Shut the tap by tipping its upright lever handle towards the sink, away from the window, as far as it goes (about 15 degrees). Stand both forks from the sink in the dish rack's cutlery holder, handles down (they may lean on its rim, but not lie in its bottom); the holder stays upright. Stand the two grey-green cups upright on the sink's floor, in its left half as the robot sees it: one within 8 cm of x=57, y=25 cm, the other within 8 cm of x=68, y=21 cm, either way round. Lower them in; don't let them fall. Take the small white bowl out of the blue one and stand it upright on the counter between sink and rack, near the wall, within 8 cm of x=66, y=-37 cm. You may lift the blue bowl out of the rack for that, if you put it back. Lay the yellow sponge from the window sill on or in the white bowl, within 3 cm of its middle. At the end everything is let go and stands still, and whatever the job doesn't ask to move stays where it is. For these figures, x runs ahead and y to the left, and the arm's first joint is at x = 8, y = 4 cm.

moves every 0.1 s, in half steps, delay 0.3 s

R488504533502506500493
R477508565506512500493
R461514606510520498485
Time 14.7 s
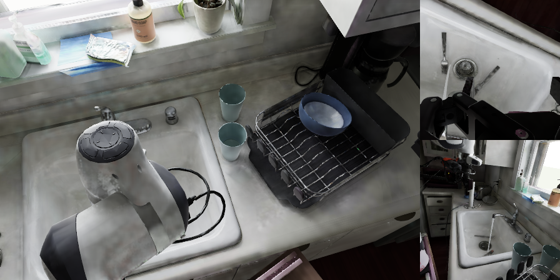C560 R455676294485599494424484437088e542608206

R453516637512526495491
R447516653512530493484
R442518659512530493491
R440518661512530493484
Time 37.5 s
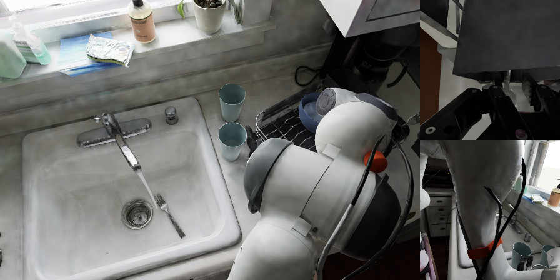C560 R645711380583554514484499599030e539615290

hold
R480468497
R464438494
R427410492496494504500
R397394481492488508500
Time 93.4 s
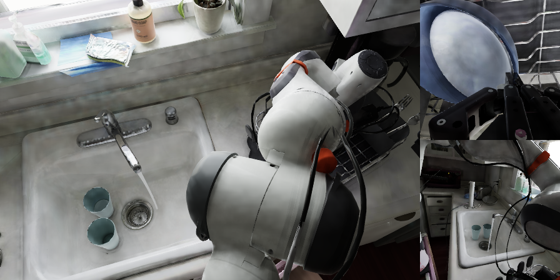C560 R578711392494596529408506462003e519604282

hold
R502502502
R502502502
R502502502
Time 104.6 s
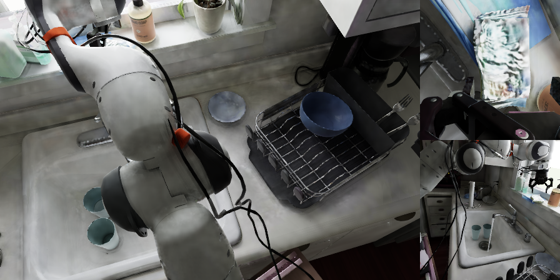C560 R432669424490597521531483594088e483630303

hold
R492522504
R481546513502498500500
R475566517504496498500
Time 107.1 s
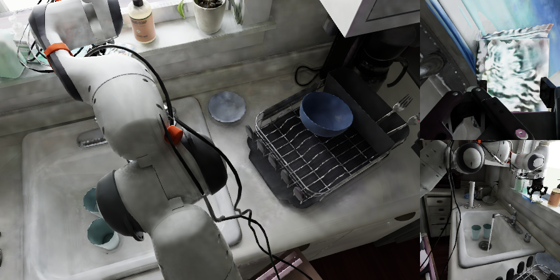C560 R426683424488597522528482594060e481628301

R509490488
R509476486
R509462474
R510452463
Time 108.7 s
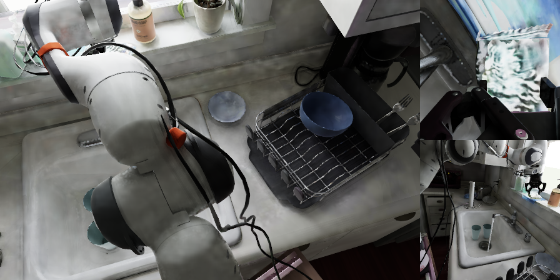C560 R428676418490597522528481594060e483620294

R498498504
R498500504
R498502504
R498504504
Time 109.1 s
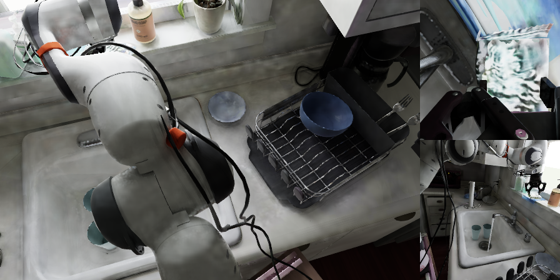C560 R428676418490597522528482594060e483620294

R498504504
R498504504
R500502504
hold
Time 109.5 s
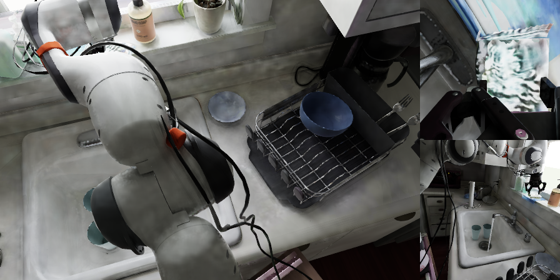C560 R428676418490597522528481594060e483620295

hold
hold
hold
hold
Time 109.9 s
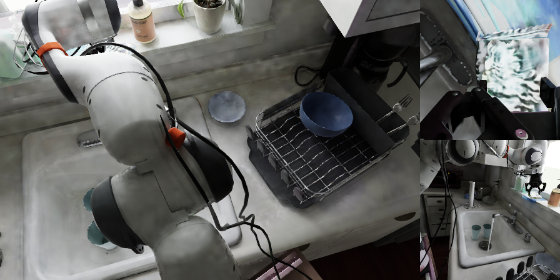C560 R428676419491597522528481594060e483620294

hold
R508498466
R517496433
R541500396500498500490
R563504367500494502490
R600520381500488502490
R629540401500482502490
R647556441500474504490
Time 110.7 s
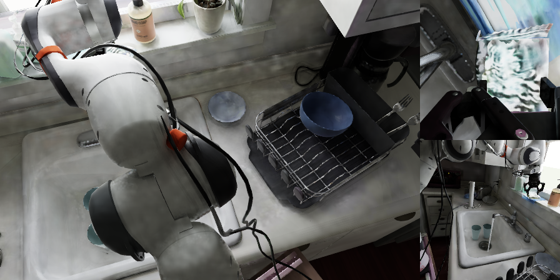C560 R431676412492597522528481594060e486614289

R651568469500470504490
R642570489500470506490
R632570499502470508490
R624566506502468508490
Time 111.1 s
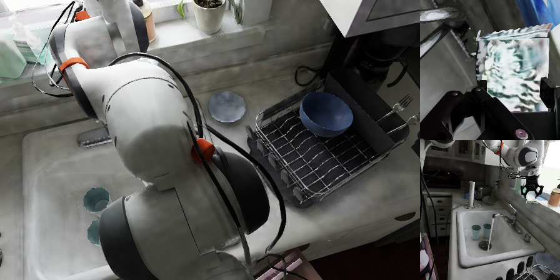C560 R451682405492598521520481596060e494605280

R621562508502468508490
R619560514504468508490
R619562520504470506490
R619566526504470506490
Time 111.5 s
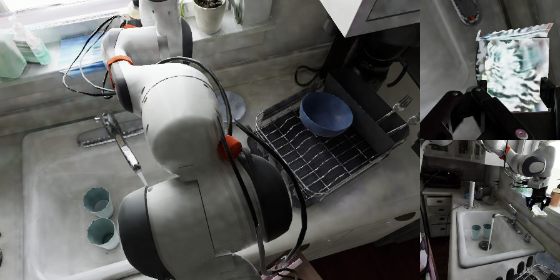C560 R474692408489598518508483598060e500604281

R620568530504470506490
R618570532504470506490
R618570538504470504490
R600586541506474504490
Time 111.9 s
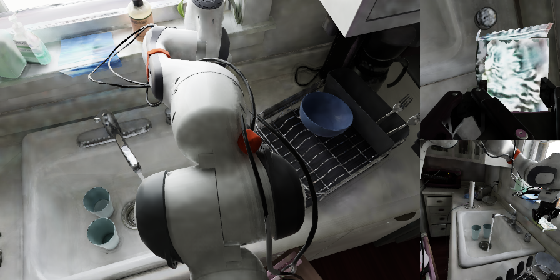C560 R494701411485598516495484599060e505607285

R580604544506476504490
R544628540506482504490
R514644537506488504490
R494634532506492504490
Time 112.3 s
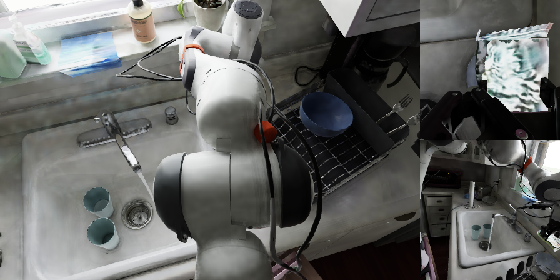C560 R513713415483598513484484597060e508612293

R487618527506494504490
R489582521506496504490
R493554516506496506490
R497530514506496506490
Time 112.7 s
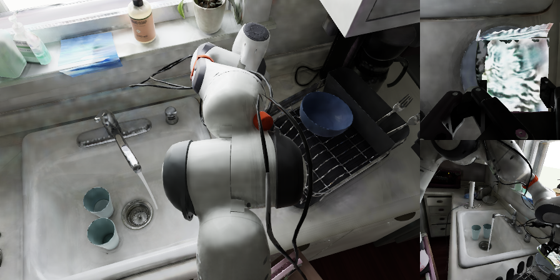C560 R515734418483598513480484597060e509620302

R499516512506496506490
R498508510506496506490
R496504508506496506490
R494502506506498504529
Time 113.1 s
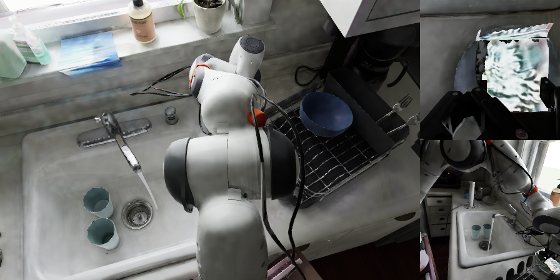C560 R515742419483598512480484597060e509624306

R494502506506498504529
R494502506506498504529
R496502502504498504521
R500502498502498502511
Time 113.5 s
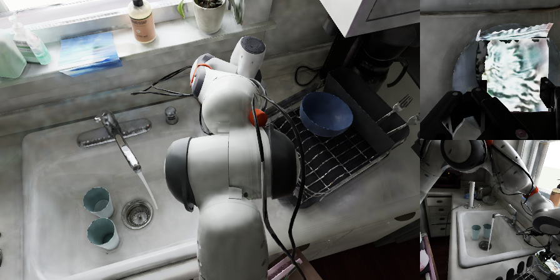C560 R515742419482598513480484597067e509625306

hold
R500500496
R498500496
R498500496
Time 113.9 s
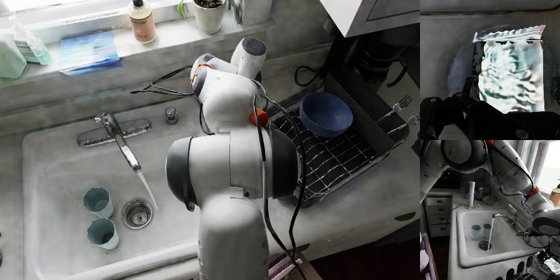C560 R515742420481597514479482596088e510625306

R500500496
R500500496
hold
hold
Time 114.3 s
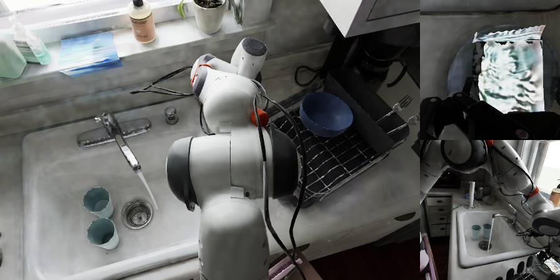C560 R515743420481597514479482596088e510624306

R500496498
R500496498
R500496498
R500496498
R506462492
R509430486
R500392466
R487370443
R468364419
R451368404494500498500
R449392406494502496500
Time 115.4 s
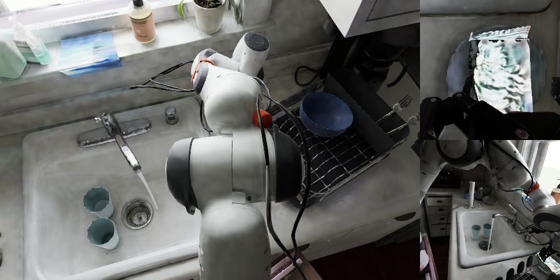C560 R514732420480596517479479595088e510619301

R458414412494504496500
R479450435492506496500
R498478456492506496500
R511496473492506496500
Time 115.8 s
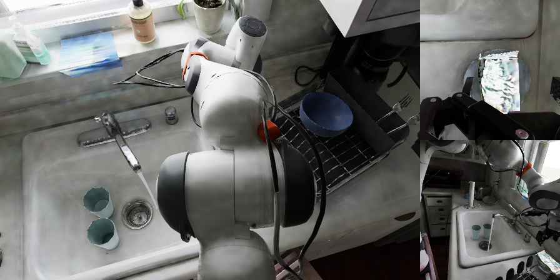C560 R507715412479596518477478595088e509609290

R513504483494504494500
R511504489494504494500
R510500492494504494500
R506498494496504496500
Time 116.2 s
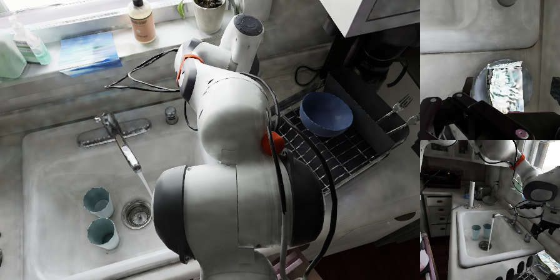C560 R504710406478596517478478595088e509605283

R504496498
R500496500
hold
hold
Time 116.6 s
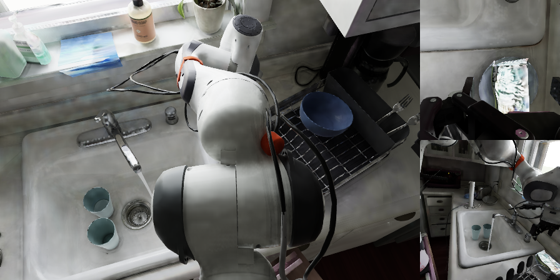C560 R506710405480597515479481596088e509605283

hold
hold
hold
hold
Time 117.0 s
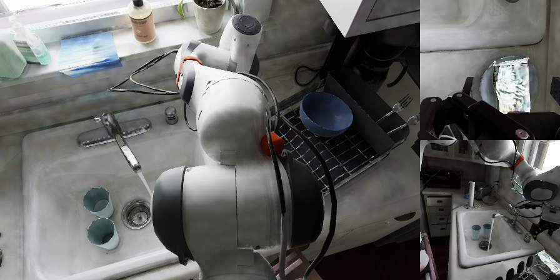C560 R505710404481597515479481596088e509604283

hold
hold
hold
hold
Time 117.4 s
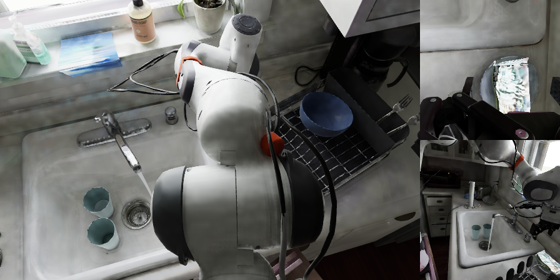C560 R505710404481597515479481596088e509604283

hold
hold
hold
hold
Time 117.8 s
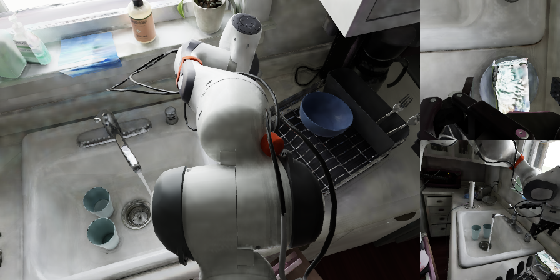C560 R505710404481597515479481596088e509604283

hold
hold
hold
hold
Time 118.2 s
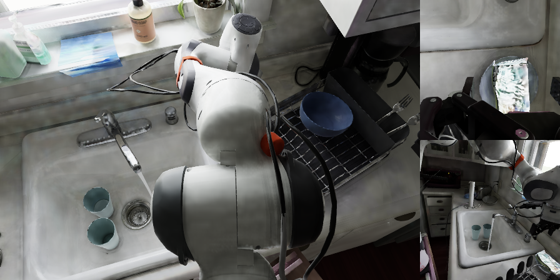C560 R505710404481597515479481596088e509604283

done
